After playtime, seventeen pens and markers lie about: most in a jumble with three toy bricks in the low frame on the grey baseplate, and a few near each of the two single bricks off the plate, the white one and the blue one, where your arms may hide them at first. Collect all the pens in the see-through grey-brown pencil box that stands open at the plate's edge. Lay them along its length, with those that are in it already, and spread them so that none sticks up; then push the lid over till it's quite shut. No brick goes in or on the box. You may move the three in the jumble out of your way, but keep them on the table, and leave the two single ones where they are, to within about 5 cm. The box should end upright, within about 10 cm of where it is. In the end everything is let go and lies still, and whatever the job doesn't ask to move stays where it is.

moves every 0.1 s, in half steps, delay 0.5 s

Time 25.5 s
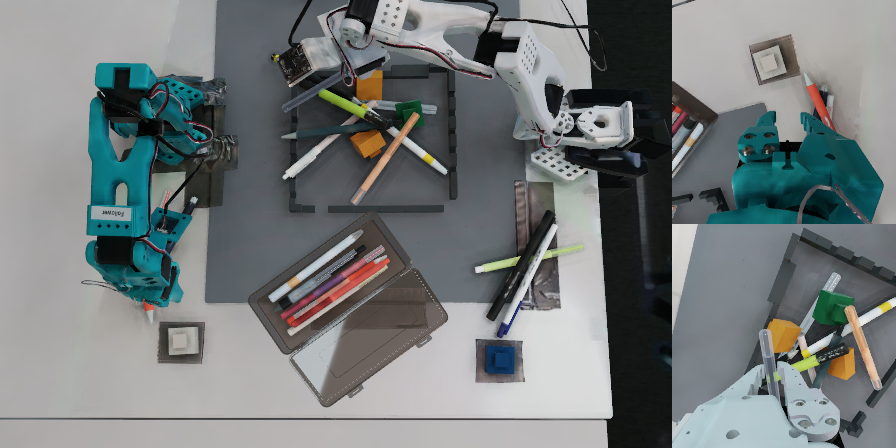C579 R496696331499600500460499592009 L440698265497599483402501520022

L488512498502484504500
L488512500504480504500
L490512500504480504500
L490512498504478504500
L490512498504476504500
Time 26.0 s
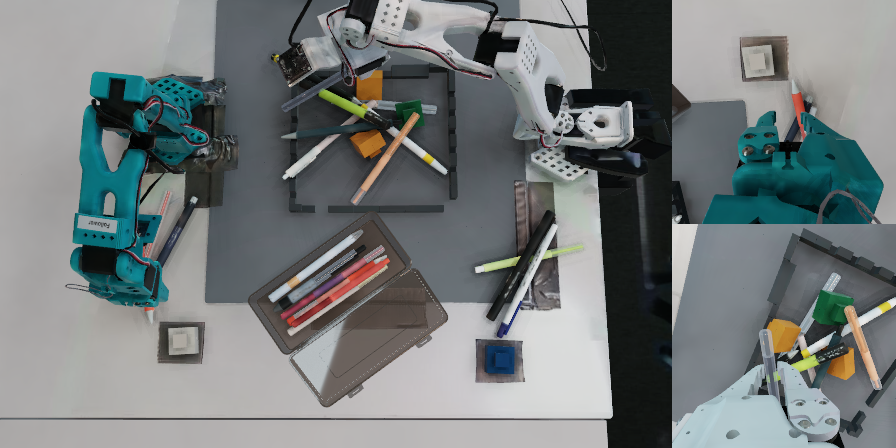C579 R496696331499600500460499592009 L436701265496599485400496501022

L492508498502486502500
L496504498
hold
L496500498
hold
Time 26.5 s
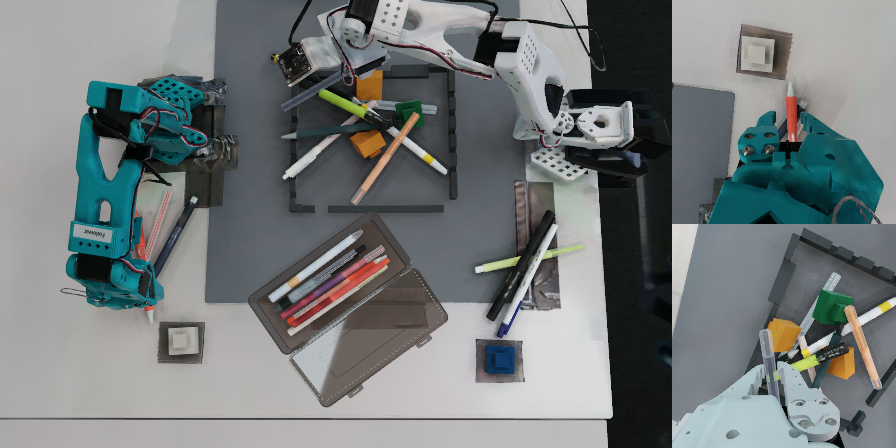C579 R496696331499600500460499592009 L433704265496599488402494479022

hold
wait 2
R497498468502498504492 L498516496
R493498440502494510492 L498530494
R497498454502496508492 L500524500
R499498456500498506492 L502520504
